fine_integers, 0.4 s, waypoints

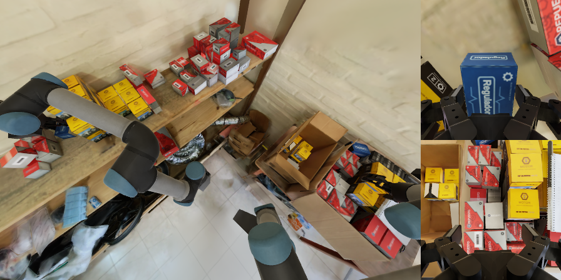R 427 -376 459, 34 -5 -94, -14 -99 0, 85. L -285 906 463, 16 19 -97, -78 62 -1, 70. Camera -56 142 1049, 30 25 -92, 65 -76 1
42651,-37608,45922,30597,-2176,5424,8496,-28470,90587,46337,-12702,26211,1513,6971

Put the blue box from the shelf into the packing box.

42655,-37600,45936,30591,-2172,5440,8499,-28470,90473,45467,-12676,26211,1533,6964
